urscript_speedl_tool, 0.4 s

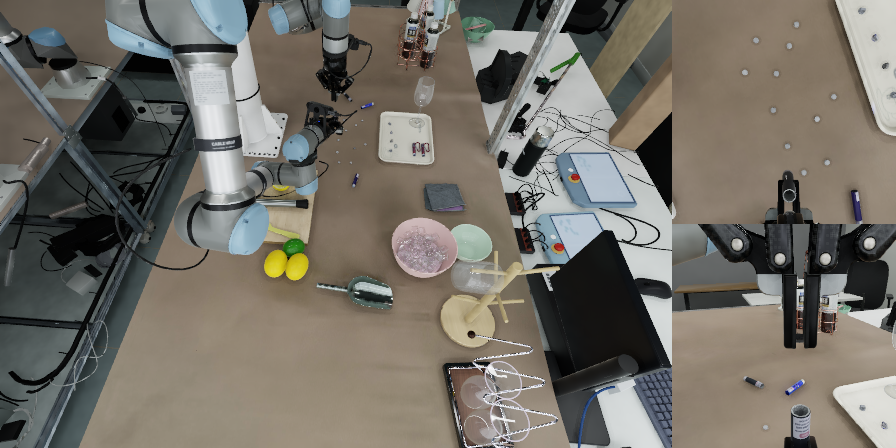R -3 837 1035, 39 34 85, 91 0 -42, 12. L -2 745 1042, 0 100 0, 91 0 -42, 7. Camera 1011, 0 82 57, 100 0 0

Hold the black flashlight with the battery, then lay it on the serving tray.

speedl(in_tool([0.000, 0.000, 0.000, 0.00, 0.00, 0.00]), a=5) # right
rq_move(254) # right
speedl(in_tool([0.000, -0.001, 0.000, 0.00, 0.00, 0.00]), a=5) # left
rq_move(255) # left
